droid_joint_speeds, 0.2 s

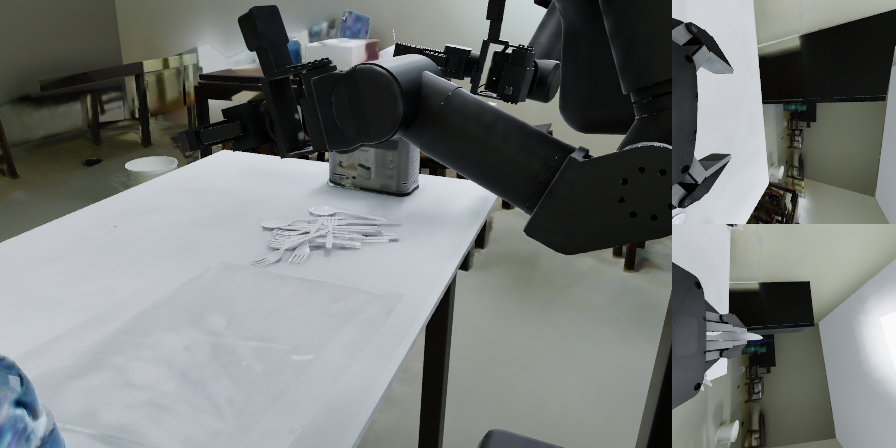R joints -40 -76 105 -121 -20 -51 -69, 341 -235 274, 97 19 16, 20 -98 -6, 13. L joints 19 10 2 -135 9 38 -5, 454 213 201, 94 -17 -30, -17 -99 1, 107. Camera -50 860 392, 40 -84 -37, -90 -44 0

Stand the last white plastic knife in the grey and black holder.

[0.20, 0.42, -0.01, 0.68, 0.27, -0.35, -0.28, 1.00, 0.00, 0.00, 0.00, 0.00, 0.00, 0.00, 0.00, 0.00]
